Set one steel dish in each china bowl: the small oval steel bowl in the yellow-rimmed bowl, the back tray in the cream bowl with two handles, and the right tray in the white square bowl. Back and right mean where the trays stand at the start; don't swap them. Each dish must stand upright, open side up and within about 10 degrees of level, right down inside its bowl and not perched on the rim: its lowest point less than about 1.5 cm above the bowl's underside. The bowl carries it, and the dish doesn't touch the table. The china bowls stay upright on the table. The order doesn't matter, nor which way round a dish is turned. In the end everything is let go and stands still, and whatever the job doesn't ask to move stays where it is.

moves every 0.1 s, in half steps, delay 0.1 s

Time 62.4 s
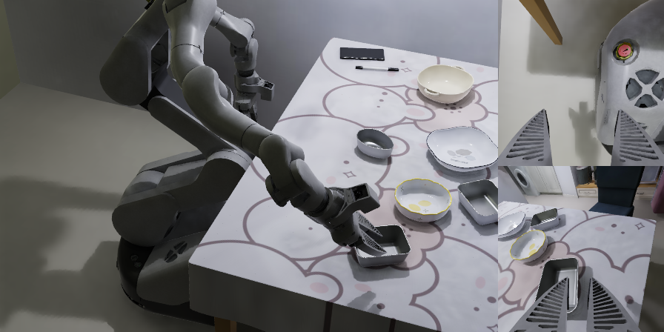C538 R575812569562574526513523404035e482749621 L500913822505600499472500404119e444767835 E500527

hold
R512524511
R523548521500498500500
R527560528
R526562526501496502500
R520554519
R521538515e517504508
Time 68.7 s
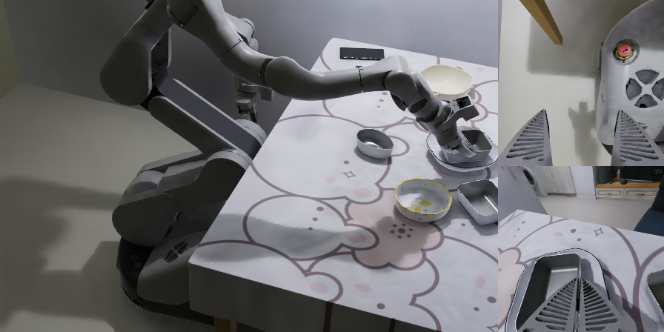C538 R653824672562574526513523404002e522757663 L500913822505600499473500404119e444767835 E500527

hold
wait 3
R498502501500500500514
R498502501500500500510
R500500500500500500507
hold
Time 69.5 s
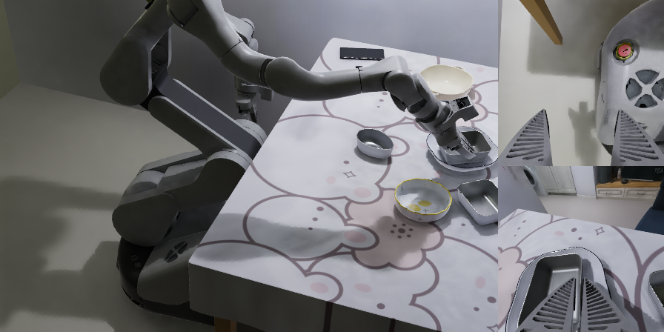C538 R652825673562574526514523404011e522757663 L500913822505600499473500404119e444767835 E500527

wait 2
R496476493
R492452486
R463436494498494501525
R438432503496488501525
R404466521491482505513
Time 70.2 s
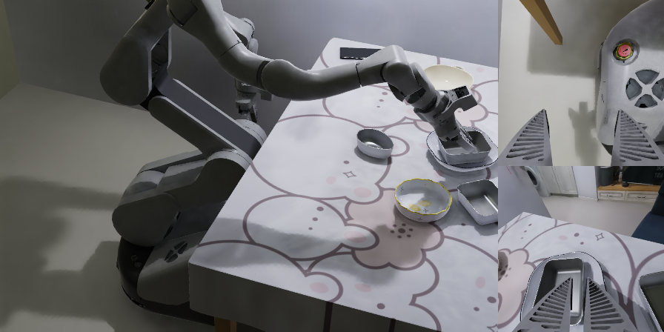C538 R648815672561574527517522404028e519758658 L500913822505600499473500404119e444767835 E500527

R381496536485476506500
R370512547483472507500e433518425
R370514541483474507500
R378508524480476504500
R376508531480474502500
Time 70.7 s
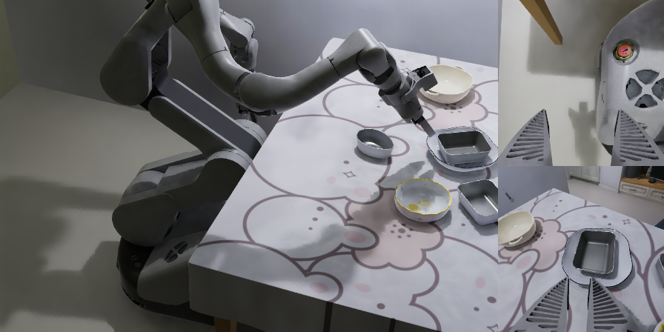C538 R620812684552579531537512408035e506762644 L500913822505600499473500404119e444767835 E500527

R375508537482474501500
R375510537482474503500
R376510539482476503500e455476452
R382504538481476499500
R407496531486480496500
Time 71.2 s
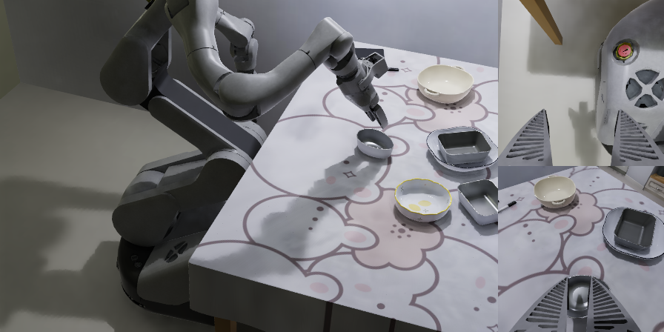C538 R589813695545585530557499418035e494758631 L500913822505600499473500404119e444767835 E500527

R416504528489482499500
R451504512494490502500e486480481
R480506504e496482487
R502494499
hold
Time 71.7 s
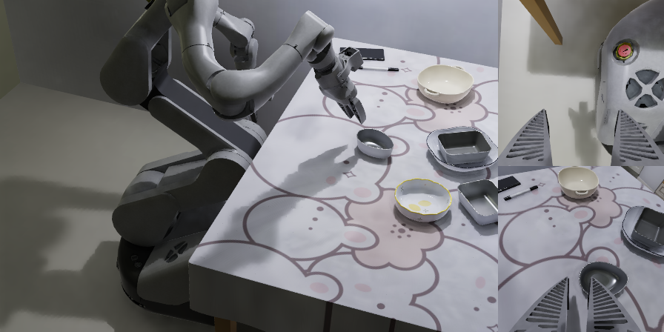C538 R576813699543586528564493424035e489756627 L500913822505600499473500404119e444767835 E500527

R497500503
R495502504
R497500503
hold
hold
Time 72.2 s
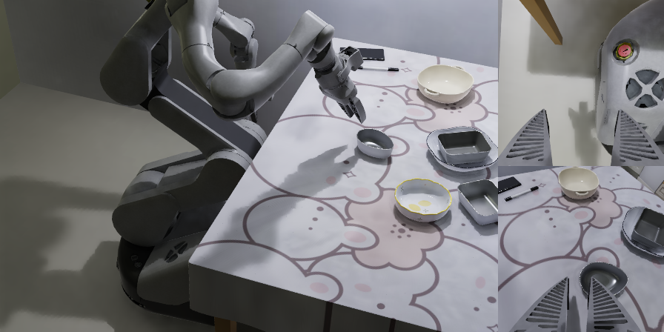C538 R576813699542586529565494424035e489755627 L500913822505600499473500404119e444767835 E500527

hold
hold
R507524504
R513548509
R512558511
R512556513e498500499
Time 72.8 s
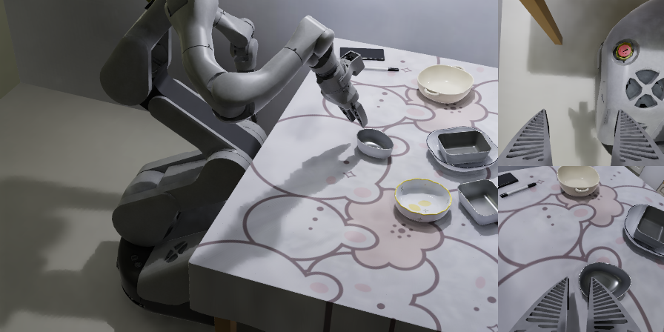C538 R578819700543586528565493424035e489757628 L500913822505600499473500404119e444767835 E500527

R513548511e502488493
R526526497
R519512495
R506504498
hold
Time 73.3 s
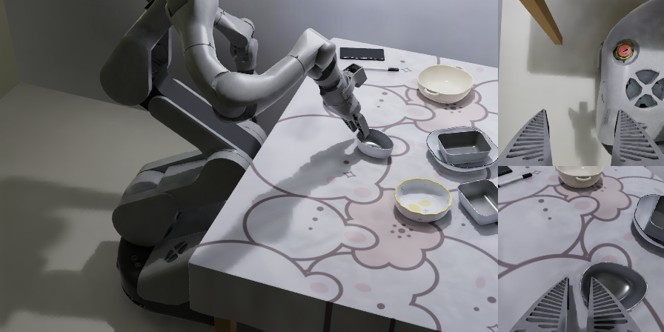C538 R580828702542586529565494424035e488758628 L500913822505600499473500404119e444767835 E500527

hold
R501500498498500499465
R501500498498500499465
R500502500500500500486
hold
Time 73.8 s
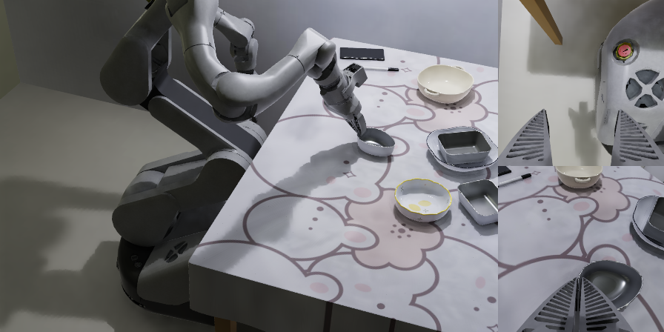C538 R581828702543586529565493424004e489758628 L500913822505600499473500404119e444767835 E500527

hold
hold
R501470496
R502440493
R514412461497496497496
R520402432497492497496e501412452
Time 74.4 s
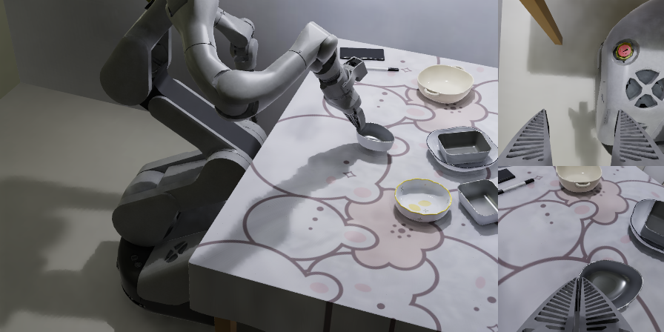C538 R580823702542586529564495424004e490756628 L500913822505600499473500404119e444767835 E500527

R529430390497488497496e466402439
R544456361498488494496
R537480344499484498496e432438457
R534488332500482500496e439454469
R535490324499482498496e455470482
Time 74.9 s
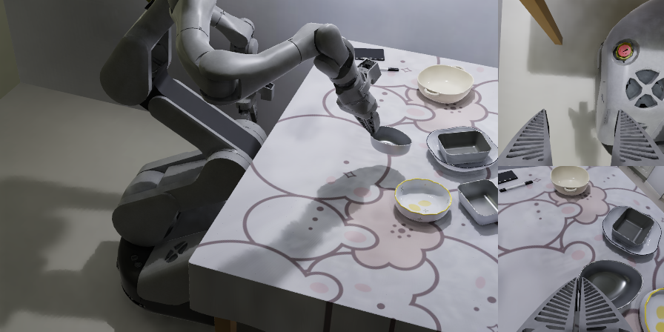C538 R586811677539586533573493432004e483739617 L500913822505600499473500404119e444767835 E500527

R533494322499482498496e476484490
R529498340500484500496
R532496358500484500496
R532494387499486498496
R528492409501488496496
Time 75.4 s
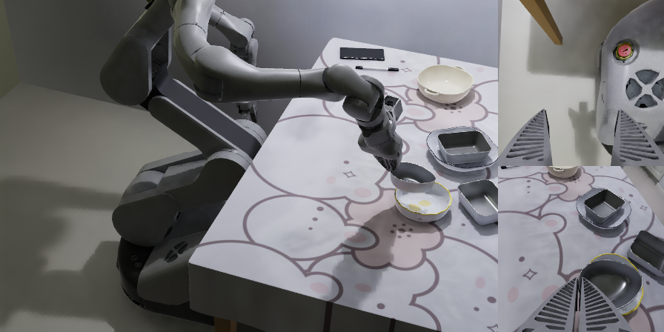C538 R593811636533587538583493444004e480736616 L500913822505600499473500404119e444767835 E500527

R518494453501494498496
R509496487
R504496505
R502496501
R502498501
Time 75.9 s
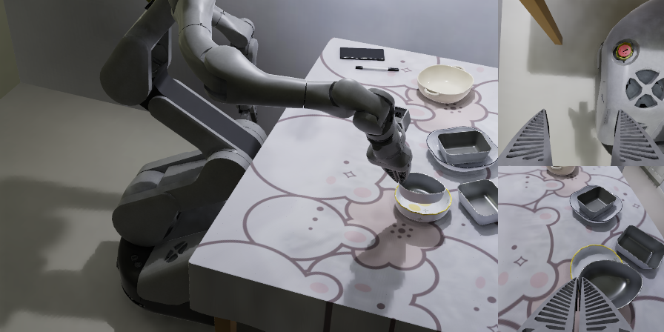C538 R595811628532586540584493447004e486737617 L501913822505600499473500404119e444767835 E500527

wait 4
R514506519
R525514537
R528530540
R527542536500498500496
R514552521
R507554510
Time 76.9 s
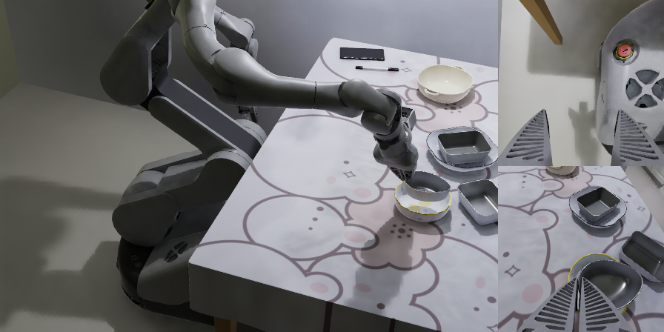C538 R601817635532586540585493448004e490740619 L501913822505600499473500404119e444767835 E500527

R501550502
R499544502
R500526500
R500512500
Re499492496
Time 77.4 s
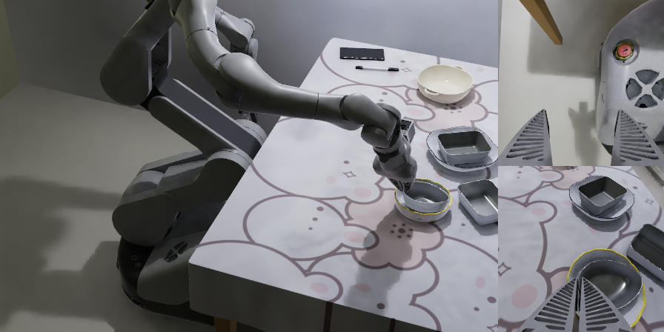C538 R601825636532586540585493448004e491743621 L501913822505600499473500404119e444767835 E500527

Re499492496
R506492498
hold
hold
hold
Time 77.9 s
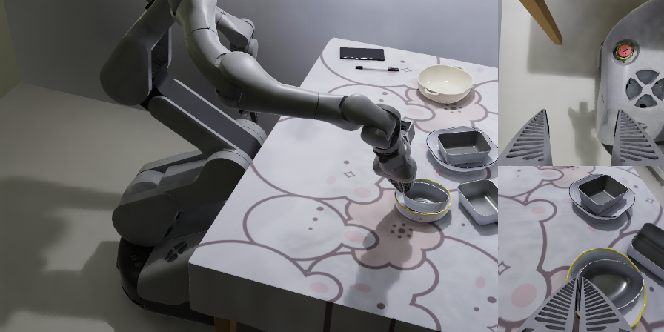C538 R601826636532586540585493448004e491743621 L501913822505600499473500404119e444767835 E500527

hold
hold
hold
hold
R500502500500500500514
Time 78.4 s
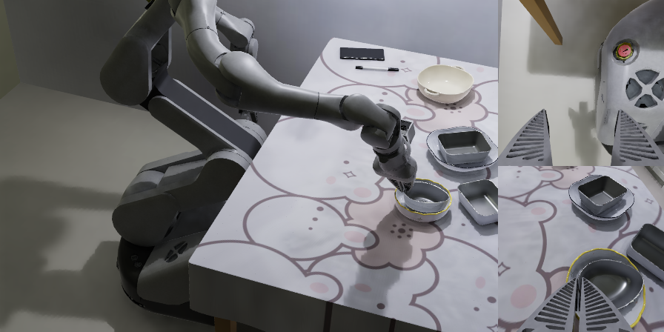C538 R601826636532586540585493448004e491742621 L501913822505600499473500404119e444767835 E500527

R500500500500500500507
R500500500500500500505
hold
hold
hold
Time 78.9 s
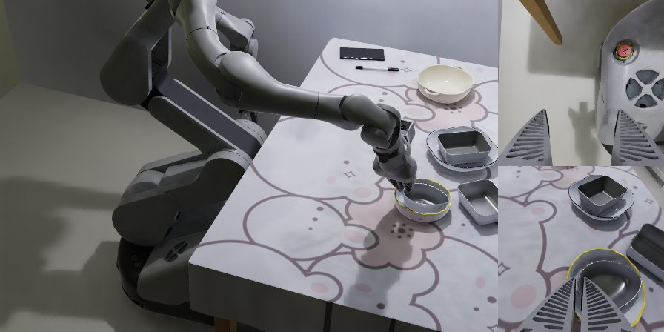C538 R601826636532586540585492448011e491742621 L501913822505600499473500404119e444767835 E500527

R495476495
R490450493
R515434496503514495525
R548428501507528488525
R574456510508536483514
R586488517507540481500
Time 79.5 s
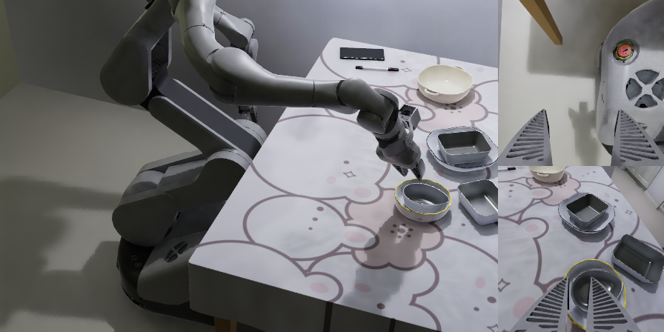C538 R607813636542582538577489437034e488739619 L501913822505600499473500404119e444767835 E500527

R588506525505542482500
R587508529505542482500
R586510532505540482500
R586512532503540480500
R571512532499532484500
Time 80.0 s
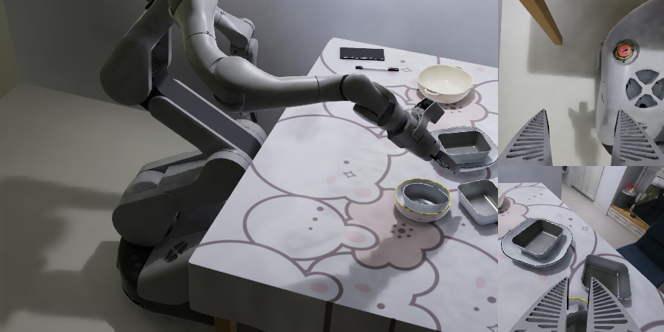C538 R632811640569570519544481412035e491746623 L501913822505600499473500404119e444767835 E500527

R555510532501524487500
R531506520502512493500e519534530
R509506510e509518516
R498510501
R498504499
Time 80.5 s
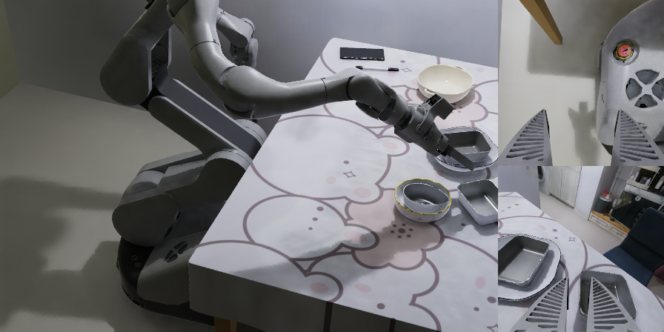C538 R642812645576564510530478407035e495754629 L501913822505600499473500404119e444767835 E500527

R499502496
R499500496
hold
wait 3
R510522497498502501500
R519544495
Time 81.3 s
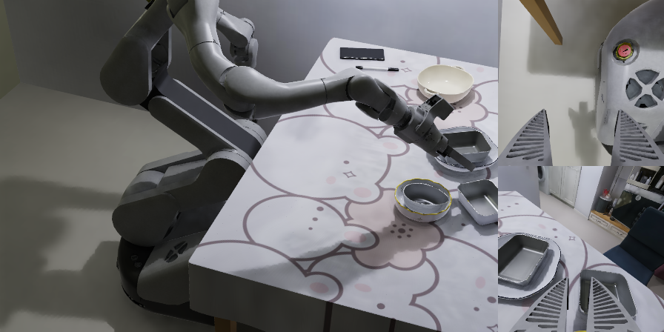C538 R642813644576564509529478407035e495755630 L501913822505600499473500404119e444767835 E500527

R524558497
R525556501
R521546502
R518536505
R510520506
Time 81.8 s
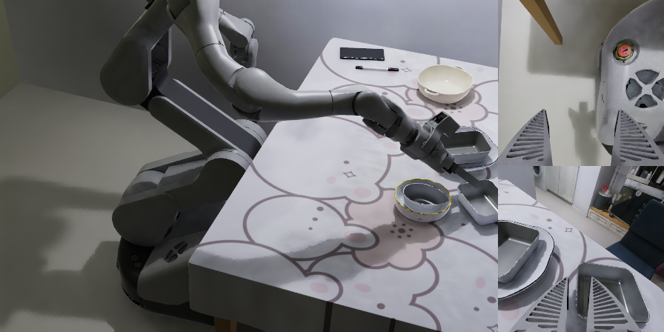C538 R647824642576565508529478407035e499758635 L501913822505600499473500404119e444767835 E500527

R504506507
R503500503
R503500503
R501500504
R501500504
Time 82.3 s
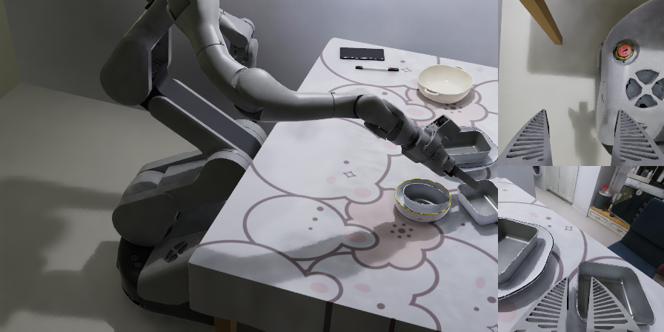C538 R648827642576565508529478407035e500759636 L501913822505600499473500404119e444767835 E500527

hold
hold
hold
hold
R500500500501500502465
R500500500501500502465
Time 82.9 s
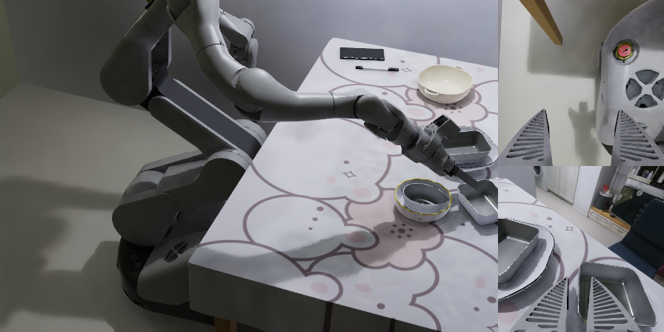C538 R648827643576565508529478407025e500759636 L501913822505600499473500404119e444767835 E500527

R500502500501500502485
R498504501
hold
hold
R499474502
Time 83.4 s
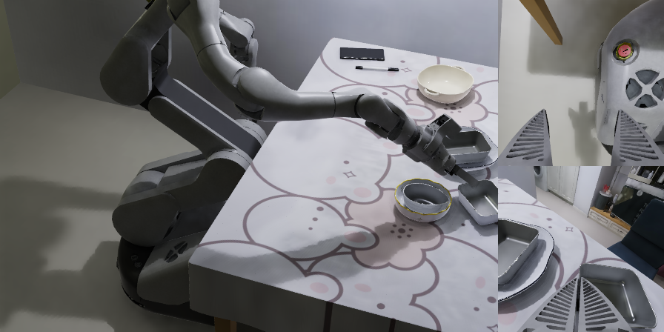C538 R648826643576565508529478407002e501758636 L501913822505600499473500404119e444767835 E500527

R497448505
R501414527501496498499
R502396545501494496499
R499420584499488496499
R496450611499484498499
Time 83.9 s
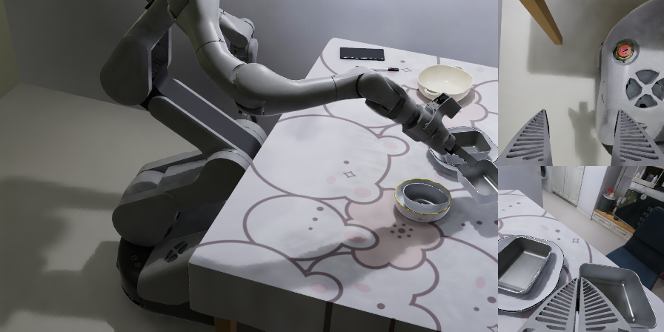C538 R647813651575566511533478408002e501755634 L501913822505600499473500404119e444767835 E500527

R492476633502482499499
R489488638502480499499e518522532
R489496643502480499499e519526538
R487498645502480499499
R489496643499480498499
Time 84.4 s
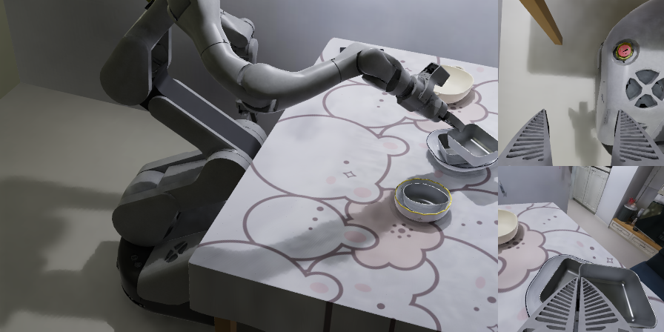C538 R644808683572565524548479415002e506757639 L501913822505600499473500404119e444767835 E500527

R490494640499480498499
R494490639499480498499
R494490639499480498499
R493490637501482498499e532514562
R493490637501482498499e529512567
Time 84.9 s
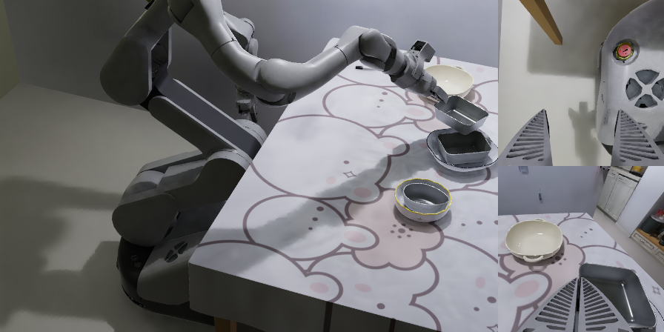C538 R641809718567566536562478425002e513759650 L501913822505600499473500404119e444767835 E500527

R487496645502480499499
R487496643500480500499
R492488641501480498499
R494486641501480498499
R496486624501482498499
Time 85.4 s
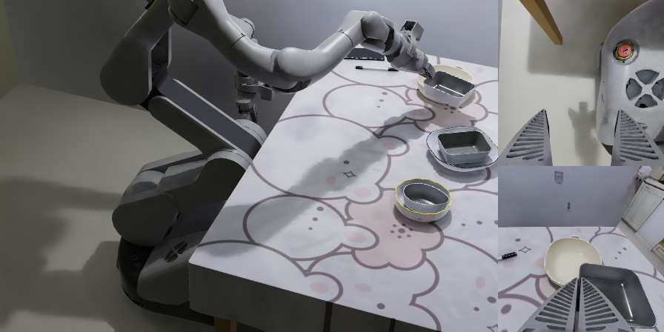C538 R637810752559566546574479436002e521760665 L501913822505600499473500404119e444767835 E500527

R497484607501486498499
R500486560501492498499e507498540
R503488526e499504517
R504494505
R502496499
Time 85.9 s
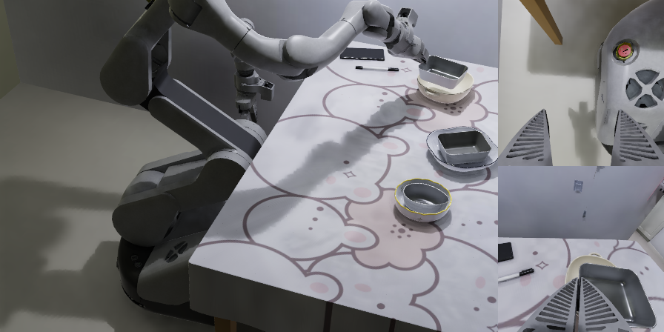C538 R636808769555566551579478443002e524758676 L501913822505600499473500404119e444767835 E500527

R504494499
R504494499
R504494499
hold
hold
hold
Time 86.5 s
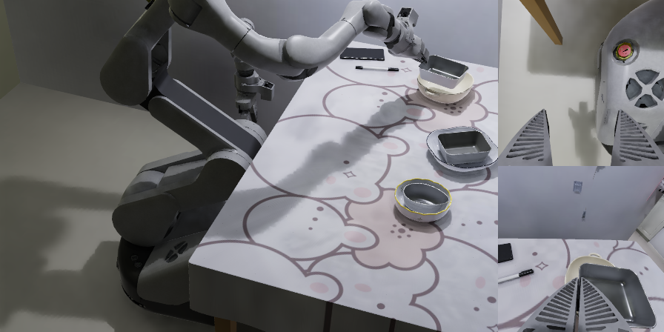C538 R636808769556565551579478442002e524758677 L501913822505600499473500404119e444767835 E500527

hold
R516506518
R529514537
R531526551
R529536552
R516544535
R505544519
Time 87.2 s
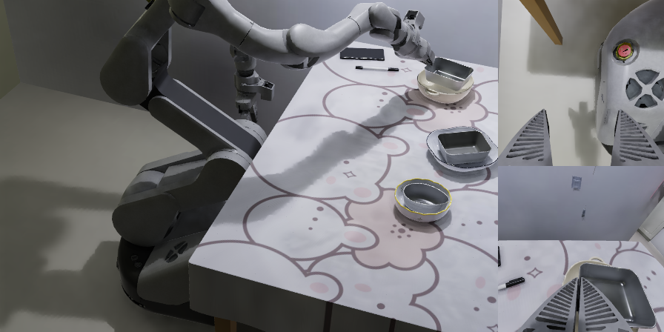C538 R643814776556565551578479442002e526756687 L501913822505600499473500404119e444767835 E500527

R498546509
R497546505
R495528505
R495510505
R497504503
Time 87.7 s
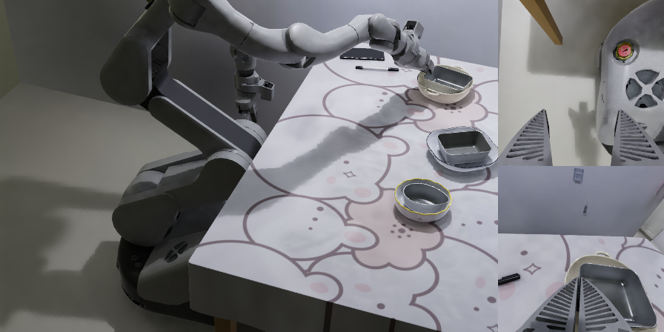C538 R643823778556565551579479442002e524757691 L501913822505600499473500404119e444767835 E500527

R499504502
R499504502
R499504502
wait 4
R500500500502500499514
R500500500502500499510
R500500500500500500507
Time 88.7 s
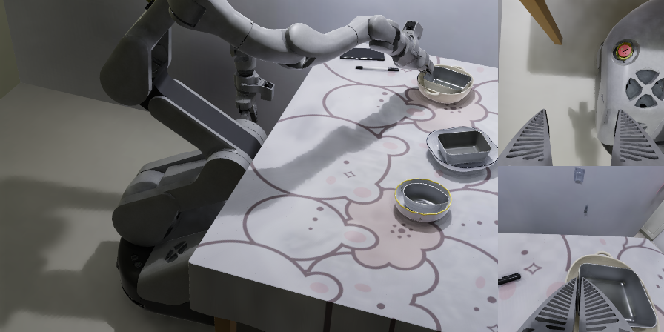C538 R643823778556565552579479442007e524758691 L501913822505600499473500404119e444767835 E500527

hold
hold
hold
R493476496
R484452496
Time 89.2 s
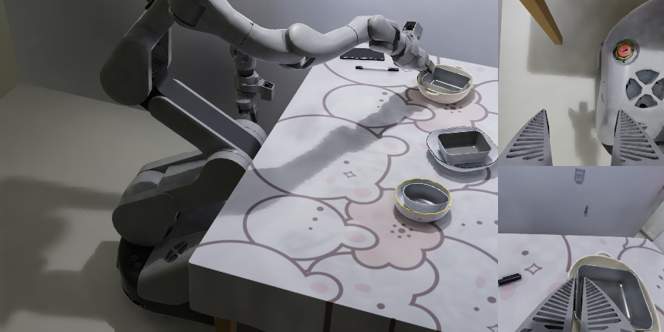C538 R643823778556565552579478443011e524758690 L501913822505600499473500404119e444767835 E500527

R466428476502502499539
R449420458502502499539
R430444430500500500522
R420468415
R432486420
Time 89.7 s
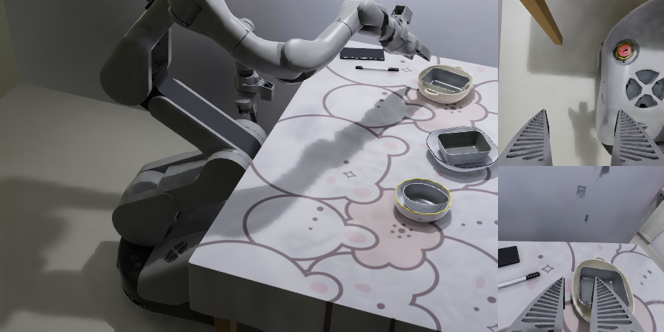C538 R631806770556564553579478443049e522760675 L500913822505600499473500404119e443767835 E500527

R444490433
R469496463
R490502486
hold
hold
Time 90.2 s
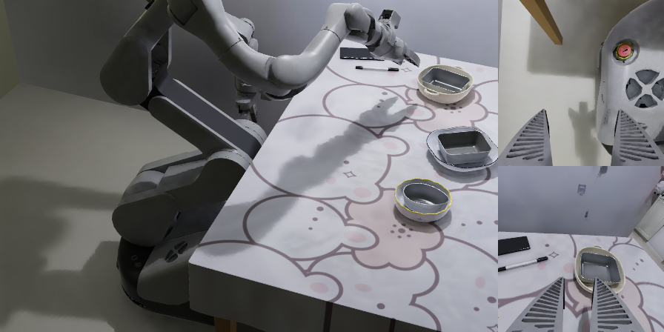C538 R622804760556564552579478443049e517763663 L501913822505600499473500404119e444767835 E500527

hold
hold
hold
hold
hold
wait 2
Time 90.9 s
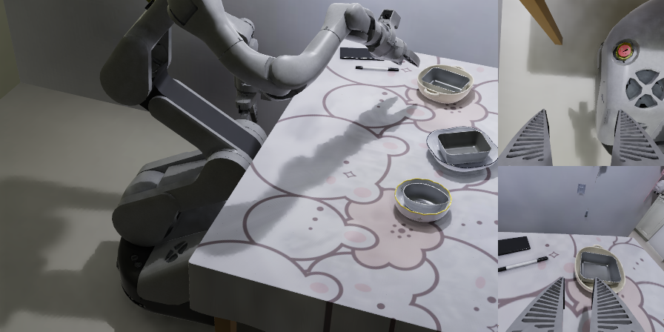C538 R622804760556564552579478442049e517763663 L501913822505600499473500404119e444767835 E500527

hold
hold
hold
hold
hold
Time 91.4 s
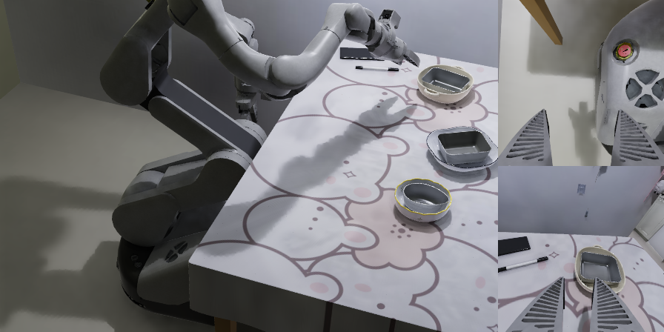C538 R622804760556564552579478442049e517763663 L501913822505600499473500404119e444767835 E500527

done
